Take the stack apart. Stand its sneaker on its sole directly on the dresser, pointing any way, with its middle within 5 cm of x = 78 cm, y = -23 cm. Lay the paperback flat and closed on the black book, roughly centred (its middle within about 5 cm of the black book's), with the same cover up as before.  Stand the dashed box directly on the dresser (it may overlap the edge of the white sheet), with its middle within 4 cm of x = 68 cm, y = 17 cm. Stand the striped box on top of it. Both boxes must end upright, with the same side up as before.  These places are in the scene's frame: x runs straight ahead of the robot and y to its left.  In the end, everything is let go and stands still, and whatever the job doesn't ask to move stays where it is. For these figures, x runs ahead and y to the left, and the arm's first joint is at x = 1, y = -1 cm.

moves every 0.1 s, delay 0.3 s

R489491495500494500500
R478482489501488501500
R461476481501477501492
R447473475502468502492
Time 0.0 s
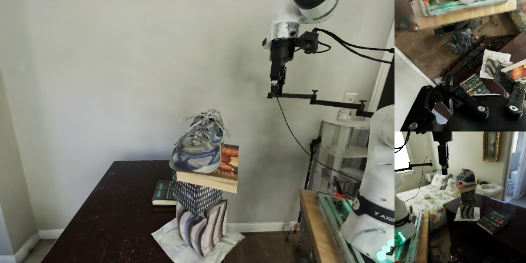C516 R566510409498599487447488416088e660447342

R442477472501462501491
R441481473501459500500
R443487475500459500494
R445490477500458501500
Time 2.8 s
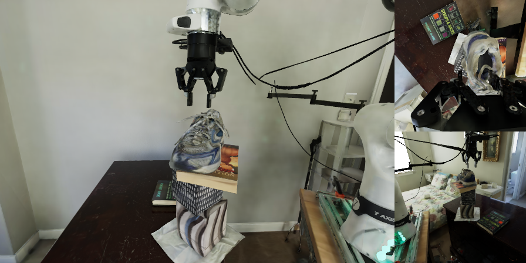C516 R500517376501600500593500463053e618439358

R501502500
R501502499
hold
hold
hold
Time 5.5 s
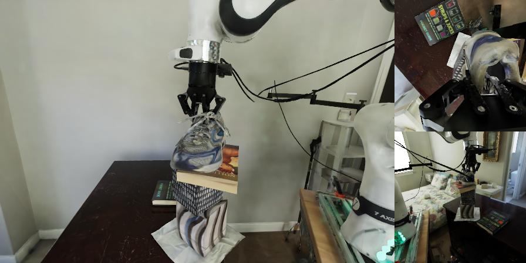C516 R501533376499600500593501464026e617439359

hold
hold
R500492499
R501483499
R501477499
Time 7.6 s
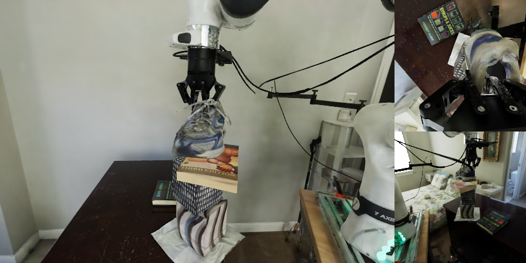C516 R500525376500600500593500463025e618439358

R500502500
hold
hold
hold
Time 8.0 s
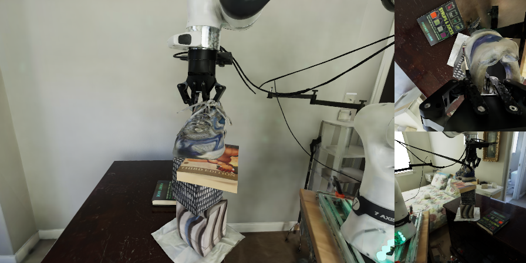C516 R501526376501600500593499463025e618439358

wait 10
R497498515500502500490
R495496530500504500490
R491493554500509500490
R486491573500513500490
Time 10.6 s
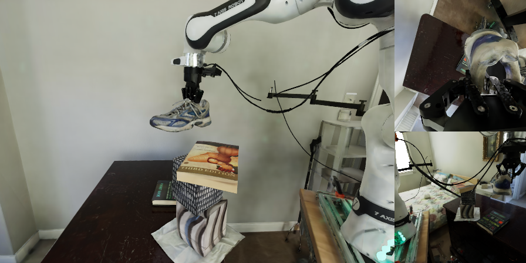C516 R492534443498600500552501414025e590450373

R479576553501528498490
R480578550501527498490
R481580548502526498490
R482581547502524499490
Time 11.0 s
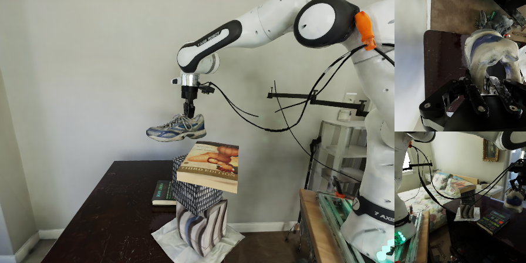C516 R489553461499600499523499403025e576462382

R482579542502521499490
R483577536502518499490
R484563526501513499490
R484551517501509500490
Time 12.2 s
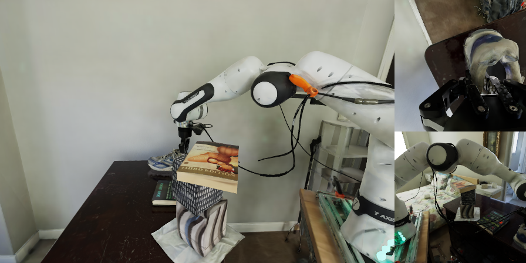C516 R484603482500600499480499402025e562498399

R494503499500499500528
R495504499500499499520
R497505498500499499511
R499505498
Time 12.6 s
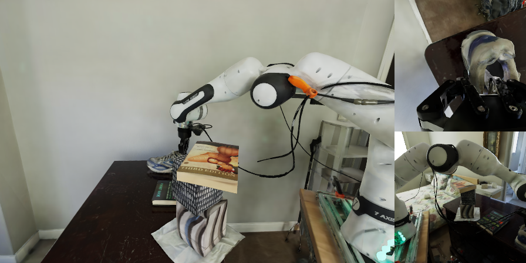C516 R483603482500600500480500402038e561499399

R501503498
R502501498
R502499498
R502498499
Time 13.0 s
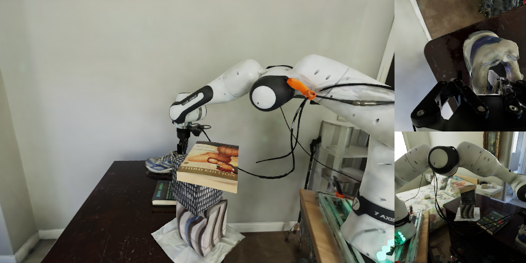C516 R482605482499600500481500402054e561501399

R502498499
R502498500
R502498500
R502498500
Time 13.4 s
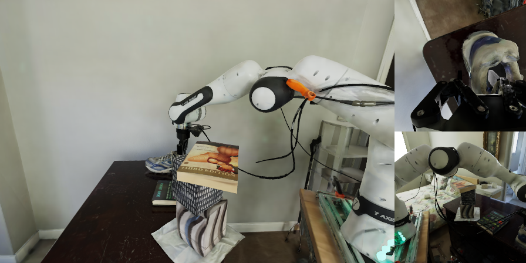C516 R482605482500600500481500402054e561502400

R502498500
R502498500
R502498500
R502499500
R502499499
R501499499
R501499499
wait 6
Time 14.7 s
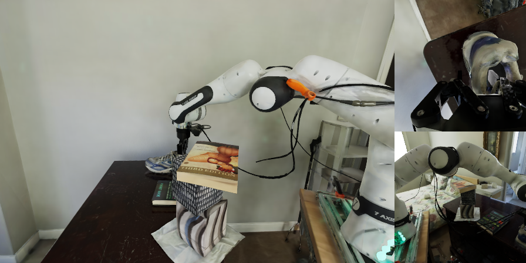C516 R482604482500600500481500402054e561501399

hold
R501486499
R501471499
R508460490497501501500
R516454481495502502500
R532457461487503505500
R546461443480504509500
R555464427472506513500
R559464418467506517500
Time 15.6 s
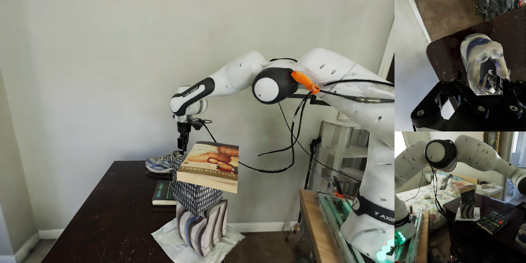C516 R484595480499600498479498402054e563493398

R559462416463507520500
R557460418463508522500
R553460423463508522500
R549461427464509522500
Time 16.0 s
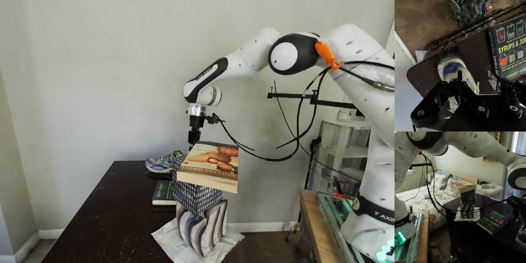C516 R498585463489596473473471408054e573474395

R545462430464510522505
R543463433465510522505
R542463433465511522500
R542462434465512522500
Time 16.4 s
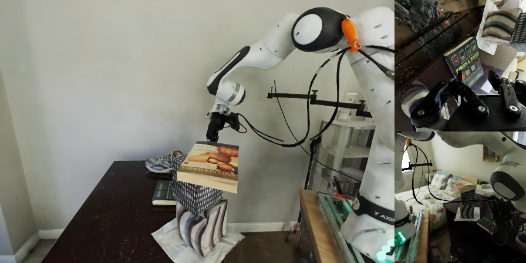C516 R515574440470574439474432431055e588461395

R537460432467512520500
R533458431470512519500
R517459431475511517500
R503460431479510515500
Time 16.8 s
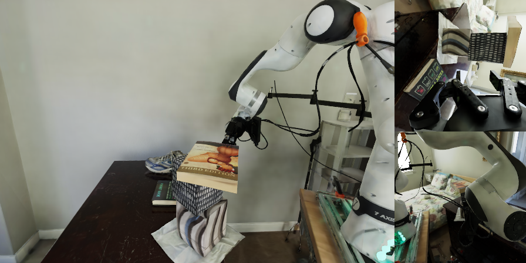C516 R530564419453538421483407466059e598455395

R489471444487507510500
R482481458493505507500
R484490479499504504500
R488495494501503503500
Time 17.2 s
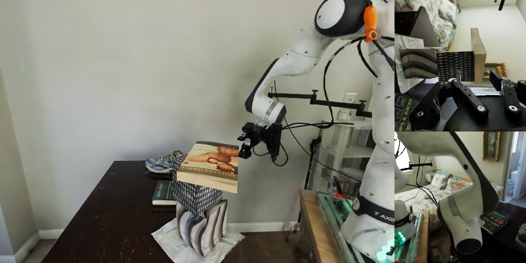C516 R537553397442506419495400496059e604451392

R491499505503503502500
R493501509504503502500
R493502510504503501500
R493502510504503501500
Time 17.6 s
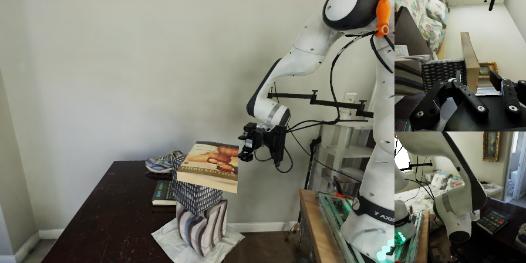C516 R534549386441498419499400503059e605449388

R494502509503503501500
R496502507
R498502505
R499501503
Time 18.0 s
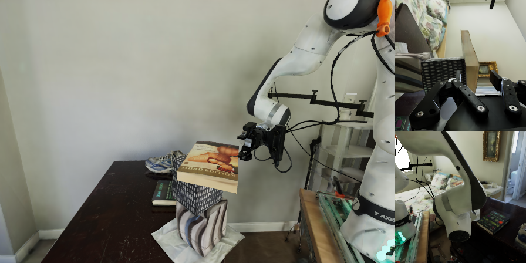C516 R533549387440499420499400502059e605449388

R499501502
hold
hold
hold
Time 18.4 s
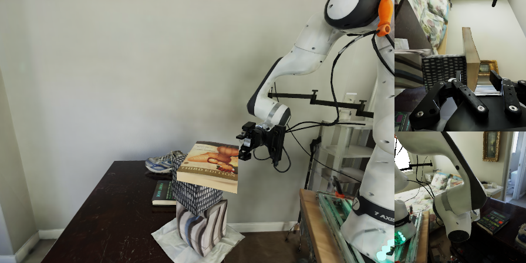C516 R533550388438500421500400500059e606449388

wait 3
R492501491
R485501481
R479501473
R477501467
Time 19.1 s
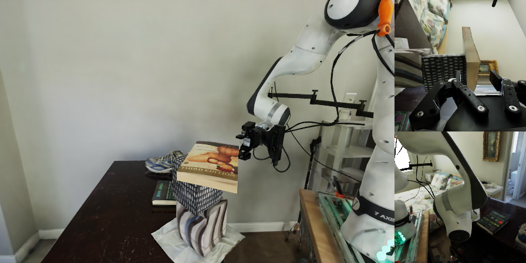C516 R532549389438500421500400500059e606449388

R481501468
R485500472
R493498481501500499460
R498497488501500499460
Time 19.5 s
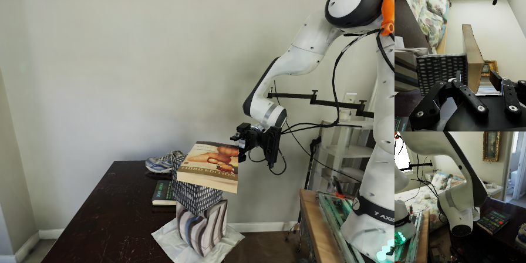C516 R526550383439499421501400500059e604449387

R502497493501500499460
R503497495501501499460
R503498495501501499463
R503499494500501499470
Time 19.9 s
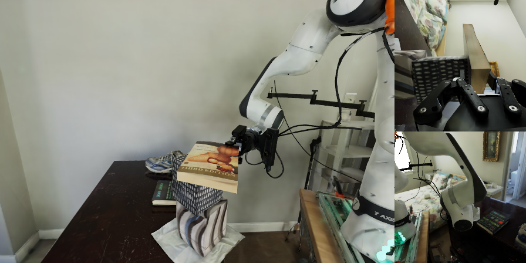C516 R523550379440499420501400501041e603449385

R503499494500501499470
R503499495500500499470
R503499495
R502499496
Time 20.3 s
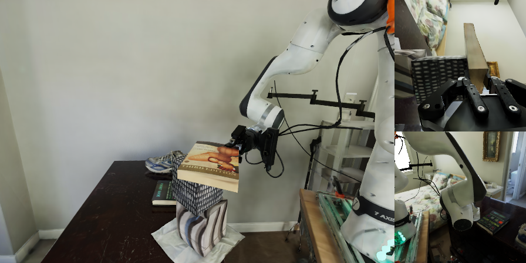C516 R523550379439499421501400500030e603448385

R501499497
R500499498
R500491500
R500482500
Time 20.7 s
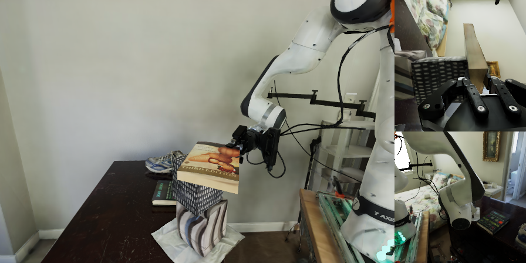C516 R523550378439500421500400500030e604448383

R500476501
R500470502
R500474503
R500479503
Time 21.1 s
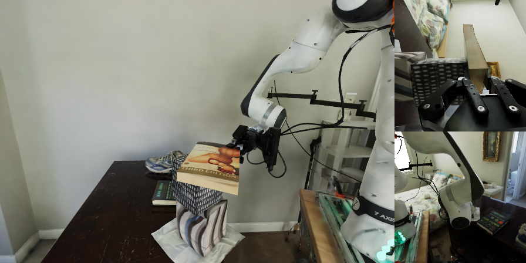C516 R523549377439500421500400500030e604447382

R501486503
R501490503
R500492503
R500492503
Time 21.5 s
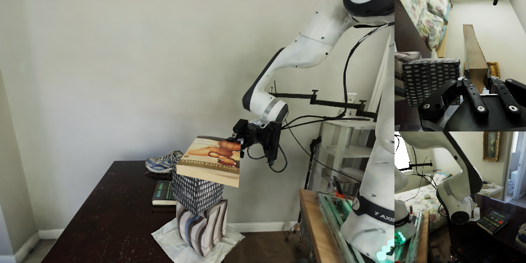C516 R523544377439501421500400499030e607445379

R500492503
R500492503
R500493503
R500495502
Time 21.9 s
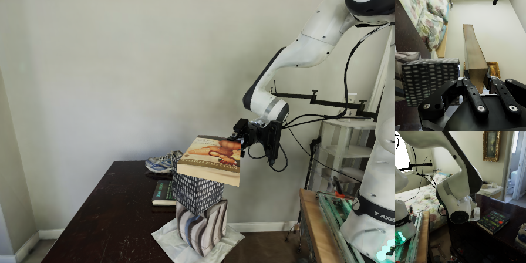C516 R523544377439501421499400499030e608444378

R500497502
R499499502
R500500502
R500501502
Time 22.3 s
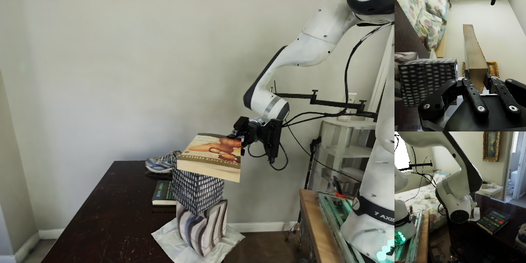C516 R524542377439500421500400500030e608444378

R500502501
R500502501
R500502500
R500502500
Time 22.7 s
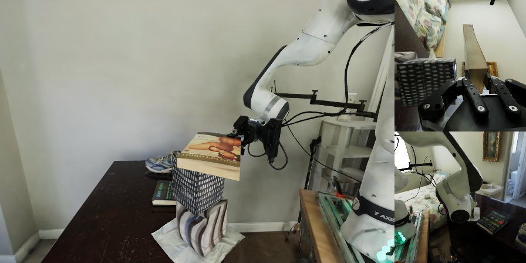C516 R523541377439500421500400500030e608444378

R500502499
R502491510500502499490
R504479521500504499490
R502466544501509498490
R500455562503513497490
R490460576504517496490
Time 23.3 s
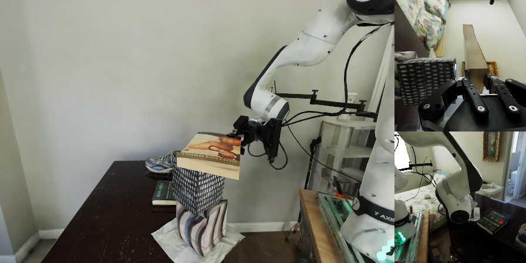C516 R523541378438500421500400500030e609444378

R480469583504519495490
R466491583504523495490
R455511581504525494490
R452539571503526494490
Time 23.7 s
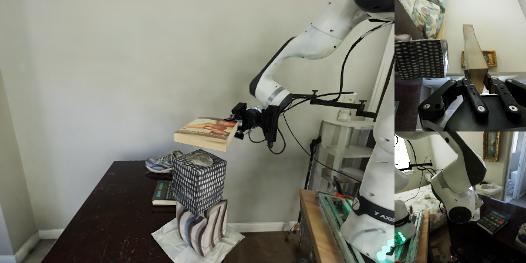C516 R523531396430502429497400499030e613443376

R452560561503526493490
R460581541503525493490
R468595525504525493490
R480602508505524494490
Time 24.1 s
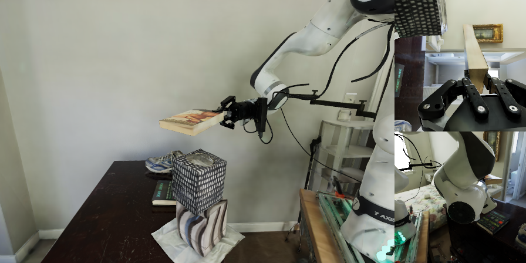C516 R513532420415509448492400497030e612444378

R490604496505523493490
R499601485505521493490
R505597479506519493490
R507582478506515494490
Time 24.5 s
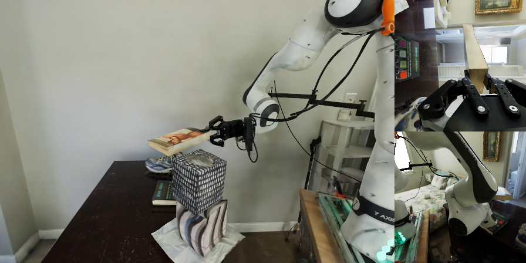C516 R503556428405513470486401500030e602450387

R509570479506511494490
R507552485505507495490
R506538490504504496490
R504527494504502498490
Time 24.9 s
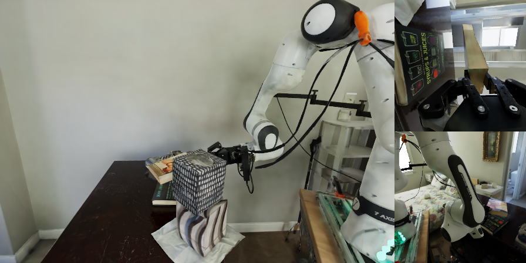C516 R503582423402518488482402502030e592458395

R502522496504501498490
R501516497504500498490
R501512497504500498490
R501508496504500498540
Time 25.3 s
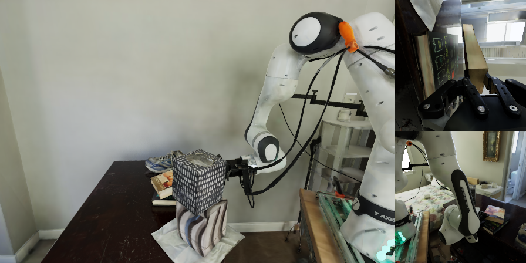C516 R505593421402520493480402502030e587464399

R502506496504500498540
R502505495504500498540
R504508495504500497540
R504508494503500497540
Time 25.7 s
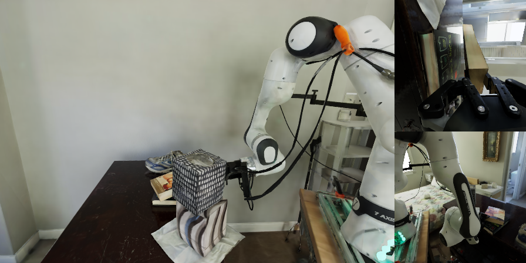C516 R504595421402520493480402502034e586466400

R505508494502500497532
R505507495501500497523
R505505498500500497514
R503503500500501498505
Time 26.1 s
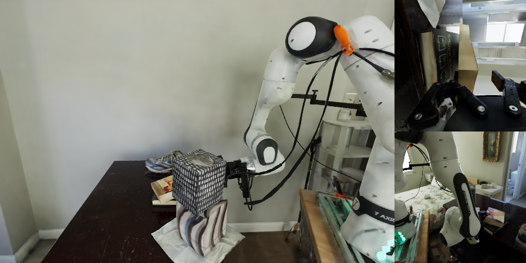C516 R504595421402519493481402499070e585466400

R502500501
hold
hold
R500498500
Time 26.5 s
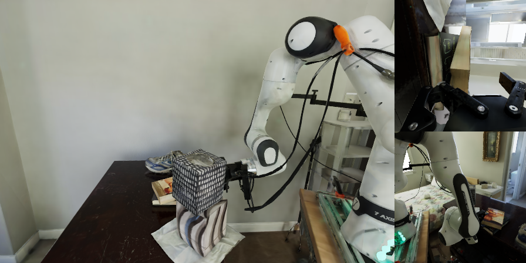C516 R505597420403522493479402499088e585467400

R500498500
R500497500
R500497500
R510498501
R520498501
R528499502
R532498500
R524496498500497502500
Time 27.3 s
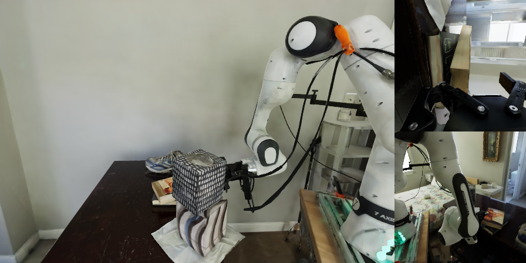C516 R506597420403522494478402499088e585466399

R515496496500497503500
R507496496499497503500
R503497495499497503500
R502497495499497503500
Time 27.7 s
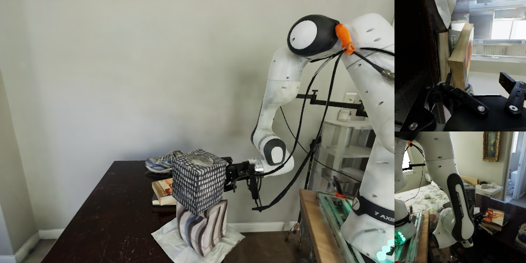C516 R513598422403524496476403499088e587465399

R502498495499497503500
R502499497499497502500
R502500498
hold
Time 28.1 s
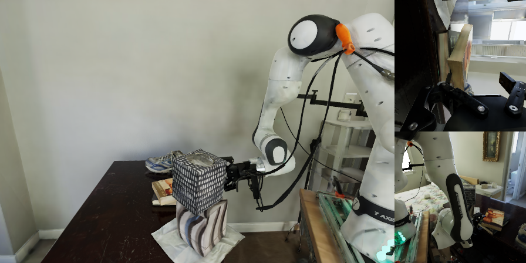C516 R514597421403523495477403499088e588465400

R499502499
R498503499
R498503499
R498503500
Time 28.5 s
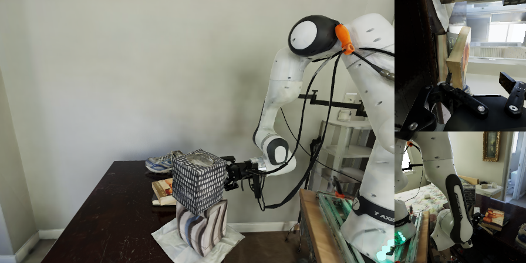C516 R515596421403522493478402498088e589465401

R498503501
R499502502
R498501503
R498501503
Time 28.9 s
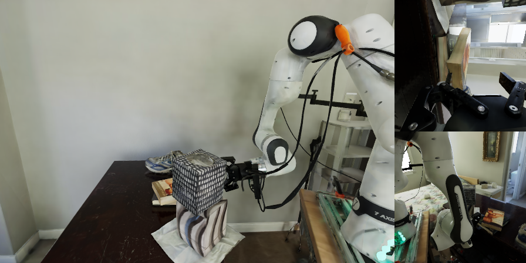C516 R515596420403522493478402499088e589465401

R499500502
hold
hold
hold
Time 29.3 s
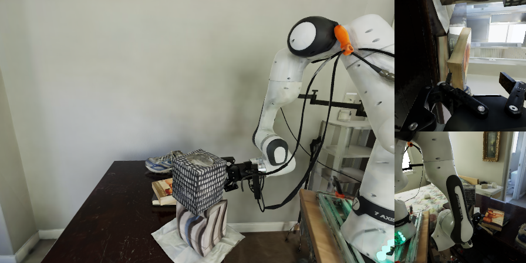C516 R515597420403522493478402499088e588465401

R500486500502499497500
R499472499503498494500
R498447494506494486493
R497425486509491478493
R495408474511488472491
R495398464513487468500
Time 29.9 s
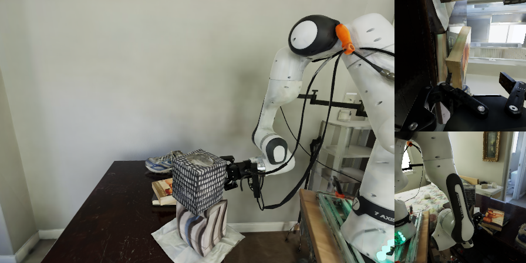C516 R514595421403523492477403497087e590462398

R496403453515487467492
R498415450516488468500
R502442461512493477500
R502458463511494479500
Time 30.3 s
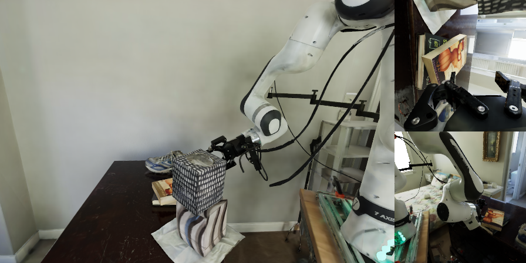C516 R509575417415550482453414482076e603446377

R506478475508497484500
R503480472509496481500
R501482476508497484500
R495476465510495481492
